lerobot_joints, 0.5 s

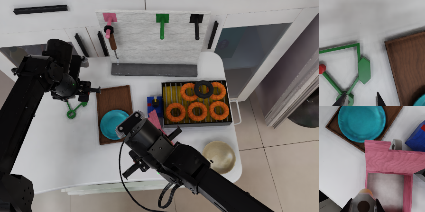R joints 54 105 102 -55 6 11, 301 49 124, 35 30 -89, 65 -76 0, 23. L joints -5 121 120 -68 -1 2, 474 262 67, 20 -2 -98, -9 -100 0, 32. Camera 158 12 761, 38 0 -93, 1 -100 0
{"right_j1.pos": 53.6, "right_j2.pos": 105.2, "right_j3.pos": 101.8, "right_j4.pos": -54.6, "right_j5.pos": 5.6, "right_j6.pos": 11.2, "right_grip.pos": 27, "left_j1.pos": -5.4, "left_j2.pos": 121.0, "left_j3.pos": 120.4, "left_j4.pos": -67.9, "left_j5.pos": -1.4, "left_j6.pos": 1.9, "left_grip.pos": 36}

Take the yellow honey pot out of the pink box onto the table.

{"right_j1.pos": 59.7, "right_j2.pos": 112.1, "right_j3.pos": 104.4, "right_j4.pos": -50.9, "right_j5.pos": 6.4, "right_j6.pos": 13.5, "right_grip.pos": 14, "left_j1.pos": -5.4, "left_j2.pos": 121.0, "left_j3.pos": 120.4, "left_j4.pos": -67.9, "left_j5.pos": -1.4, "left_j6.pos": 1.9, "left_grip.pos": 36}
